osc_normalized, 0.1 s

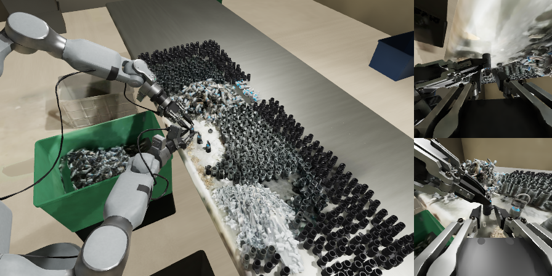R 694 211 23, 78 54 -31, 57 -82 0, 31. L 698 224 48, 51 -61 -61, 77 64 -1, 27. Camera 447 -501 765, 29 63 -72, 91 -42 0

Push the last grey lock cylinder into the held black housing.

[-0.066, -0.041, 0.049, 0.000, 0.000, 0.000, 0.36, -0.042, 0.044, 0.079, 0.000, 0.000, 0.000, 0.48]
